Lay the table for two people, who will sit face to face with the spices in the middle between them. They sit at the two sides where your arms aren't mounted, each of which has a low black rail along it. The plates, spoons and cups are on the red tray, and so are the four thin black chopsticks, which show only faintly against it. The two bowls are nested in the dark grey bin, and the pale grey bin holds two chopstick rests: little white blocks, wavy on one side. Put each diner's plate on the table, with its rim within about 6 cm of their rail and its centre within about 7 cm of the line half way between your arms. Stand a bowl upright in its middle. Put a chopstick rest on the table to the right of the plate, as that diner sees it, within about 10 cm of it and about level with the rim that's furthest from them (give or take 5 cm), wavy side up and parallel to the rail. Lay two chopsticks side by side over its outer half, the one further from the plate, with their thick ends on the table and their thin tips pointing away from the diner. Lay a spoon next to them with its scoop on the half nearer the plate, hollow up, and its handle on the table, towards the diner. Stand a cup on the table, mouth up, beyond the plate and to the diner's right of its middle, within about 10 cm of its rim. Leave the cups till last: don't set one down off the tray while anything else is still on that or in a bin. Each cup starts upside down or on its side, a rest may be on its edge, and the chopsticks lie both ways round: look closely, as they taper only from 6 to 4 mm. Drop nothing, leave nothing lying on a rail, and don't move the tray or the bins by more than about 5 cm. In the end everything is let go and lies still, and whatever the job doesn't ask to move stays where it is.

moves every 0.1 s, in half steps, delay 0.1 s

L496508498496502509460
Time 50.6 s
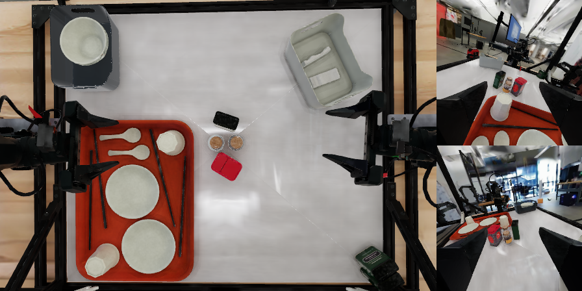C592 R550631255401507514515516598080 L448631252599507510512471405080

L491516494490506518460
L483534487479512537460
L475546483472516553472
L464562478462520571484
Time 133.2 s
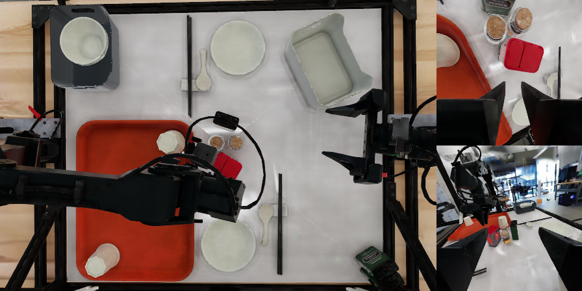C592 R550631256401507515516516597079 L491651232524597496591476467022

L404486603519520519500
L404494606518520522500
L403494604518522522500
L402492603517522523500
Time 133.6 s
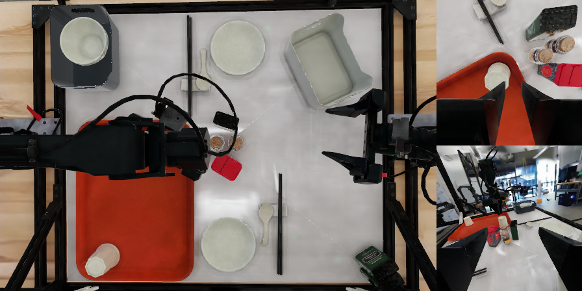C592 R550631256401507515516516597079 L471649253509599505588494452022

L403492604517522523500
L404492606515522524500
L404494606515522524500
L403492604513520525500
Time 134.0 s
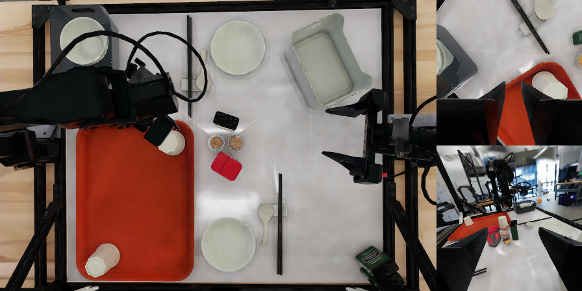C592 R550631256401507515516516597079 L451648274495599514578513439022

L403492604513520525500
L411498594512520523500
L418504587509518522500
L444506561505512516500
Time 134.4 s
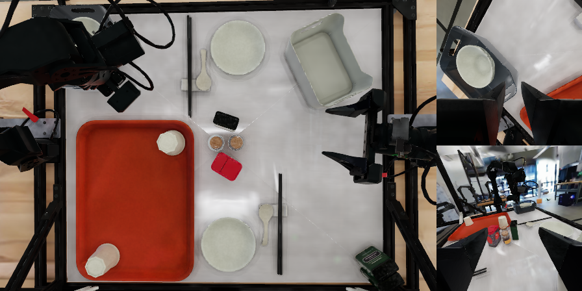C592 R550631256401507515516516597079 L433647294481595523565530430022

L462506541504508510500
L486502519
L495498508
L503496501
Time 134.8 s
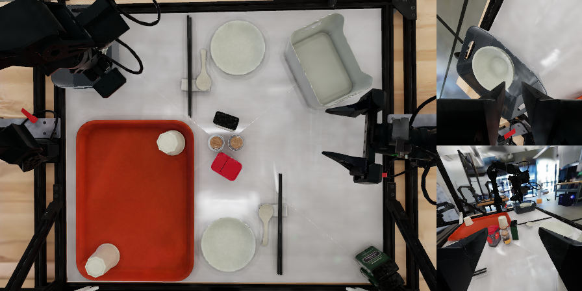C592 R550631256401507515516516597079 L426648301476594526559535428022

hold
hold
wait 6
L498508504
L494518506
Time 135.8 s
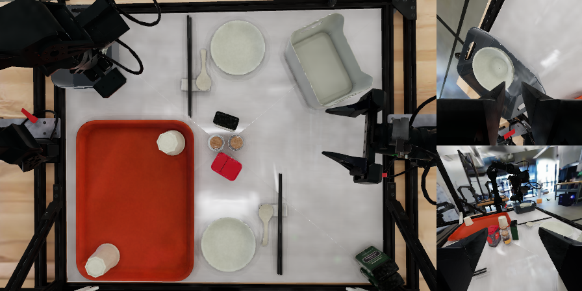C592 R550631256401507515516516597079 L426648301477594526560535428022

L492532510
L490544514502500499500
L490544514
L490538511
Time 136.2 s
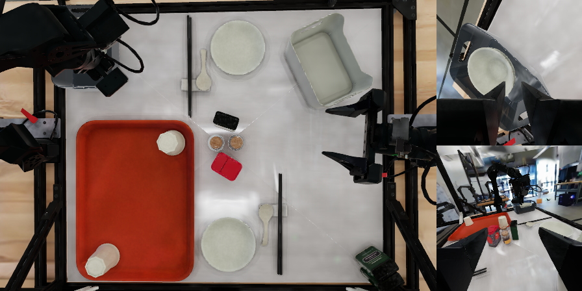C592 R550631256401507515516516597079 L425655303478594527561535428022

L494526509
L494516506
L498508501501500502478
L499504498499500503478
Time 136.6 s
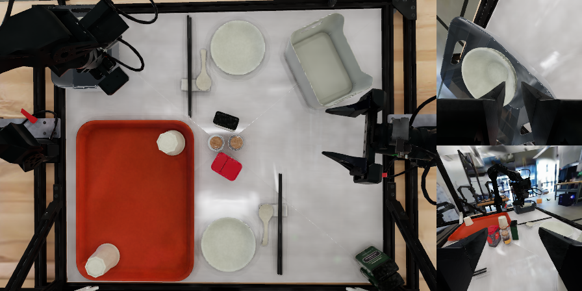C592 R550631256401507515516516597079 L424659305478594527561535429017

L499502498498500501489
hold
hold
hold
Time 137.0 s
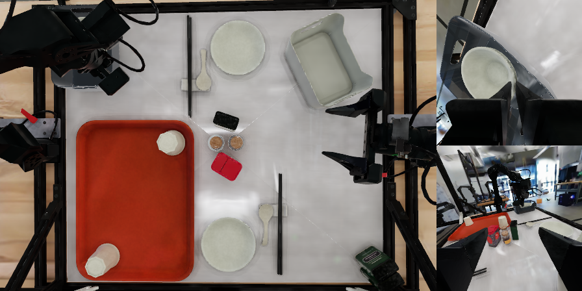C592 R550631256401507515516516597079 L424659305477594527560535428005

hold
L500494500
L499488498
L500470500505500504496
L500454500509500506496
L515436502509508506496
L527426502507514507497
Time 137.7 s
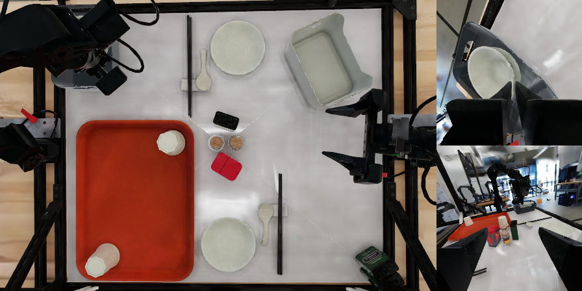C592 R550631256401507515516516597079 L424653304475592529558539429004

L566436499502534503497
L593452498497548502497
L624480497493562497497
L635500497492568495497
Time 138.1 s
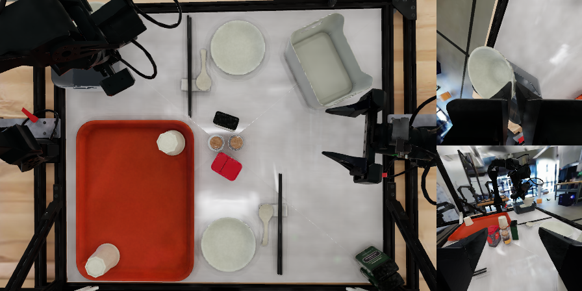C592 R550631256401507515516516597079 L439642304481592535537540416004

L643516497495574496497
L644520499500574496497
L644526499504572495497
L644524499507572493497
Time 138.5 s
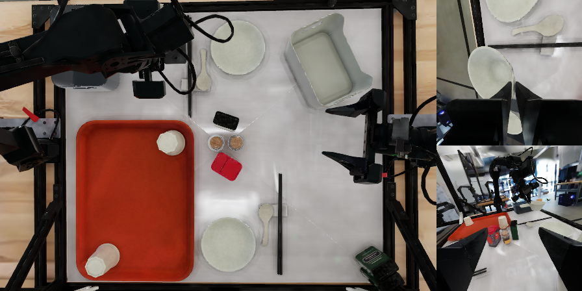C592 R550631256401507515516516597079 L467646303502593536493536407004

L638526498511570495497
L634528498514568496497
L608532498514554496497
L583536500511540495497
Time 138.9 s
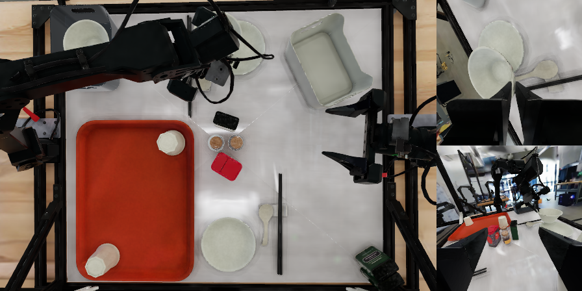C592 R550631256401507515516516597079 L494653303522591535452542423004

L546536502508520497497
L521534503503510498497
L504522502
L503514501
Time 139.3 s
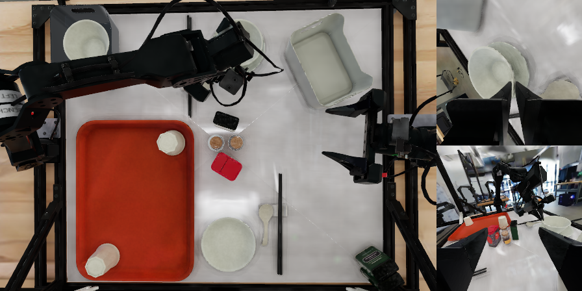C592 R550631256401507515516516597079 L502661302529589535443546432004

L503504501
hold
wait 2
L498500501500498500517
L498502501500498500517
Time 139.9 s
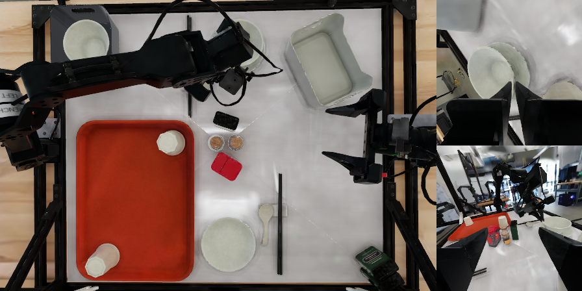C592 R550631256401507515516516597079 L502661303530589535443546432005

L500500500500500500513
hold
hold
hold
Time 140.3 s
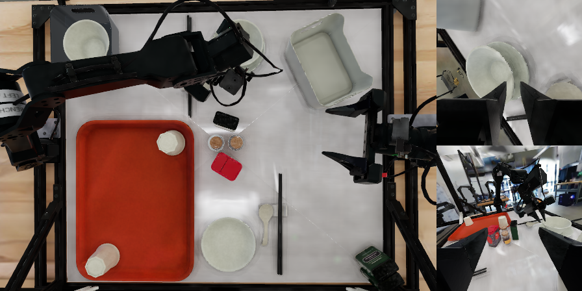C592 R550631256401507515516516597079 L502662303529589535443546432019

hold
L499494498
L497490495
L484474489
L472462485500496500500
L439458486498488501500
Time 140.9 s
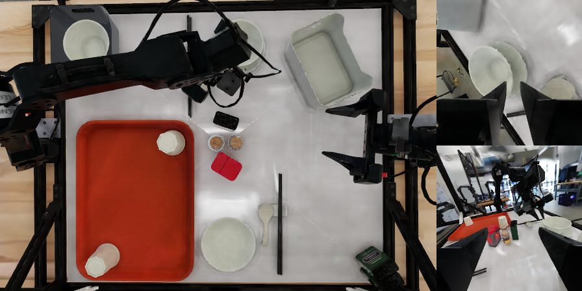C592 R550631256401507515516516597079 L500658301529589535443546432019

L413460489494482502500
L383468491492474503500
L366474495492470503500
L358482496492466503500
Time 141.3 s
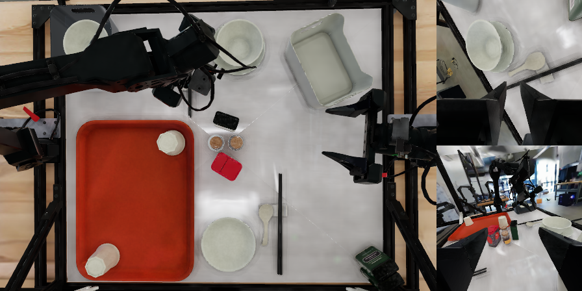C592 R550631256401507515516516597079 L478650299522591536455542421019

L359486497492466503500
L358494496492466503500
L356496497494466502500
L356502497495466503500
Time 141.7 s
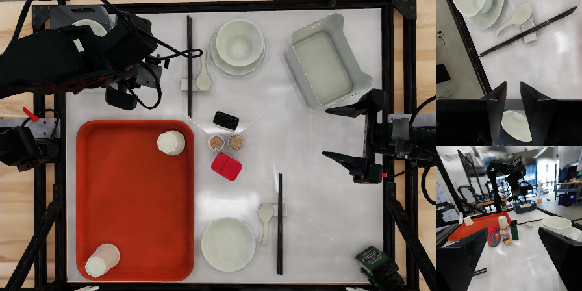C592 R550631256401507515516516597079 L453647298513592536472538412019

L356506497495464503500
L369514495497468502500
L381522495499470503500
L416522499499480503500
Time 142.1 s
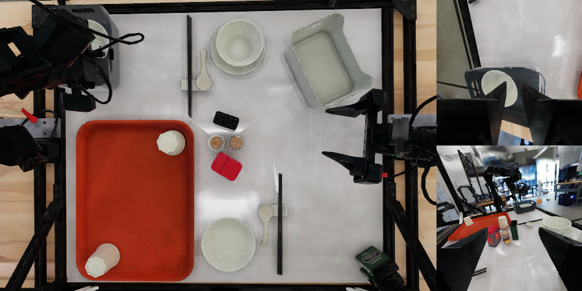C592 R550631256401507515516516597079 L425648297503593535493536407019

L445518499498488501500
L476508499
L493502500
hold
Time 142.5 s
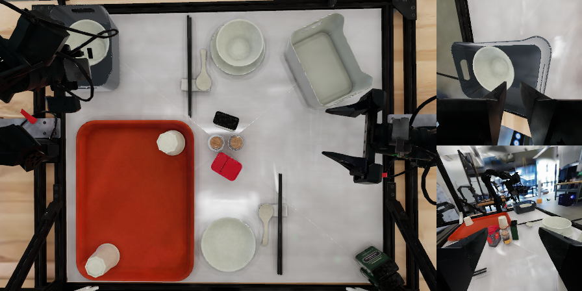C592 R550631256401507515516516597079 L415651297500594535500535406019

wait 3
L501508502
L502516506
L502532511
L502544515501498502500
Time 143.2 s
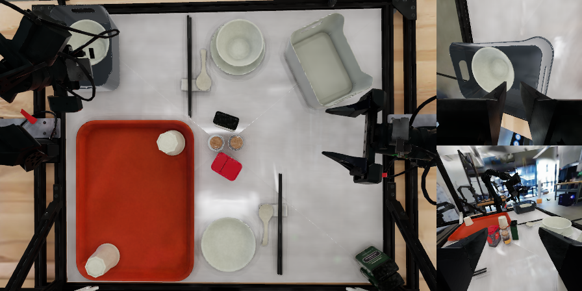C592 R550631256401507515516516597079 L416653298500594535500535406019

L502542515
L501536513
L501524509
L502516506
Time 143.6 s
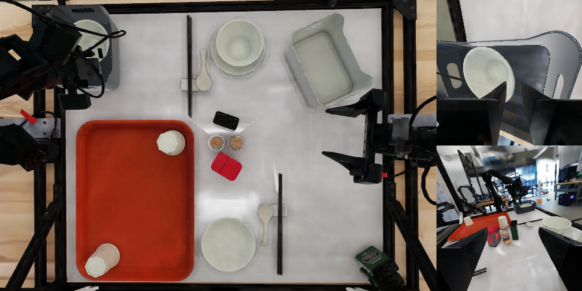C592 R550631256401507515516516597079 L416661301499593536500536407019

L499508503500500500481
L501502502500500500481
L500500500500500500491
hold
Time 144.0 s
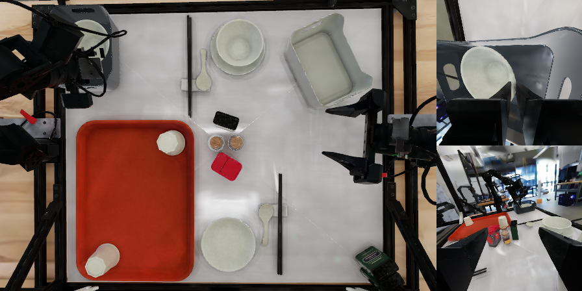C592 R550631256401507515516516597079 L416662301499593536500536407005

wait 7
L501494502
L501488502
L501472502504500500496
L499458503507500500496
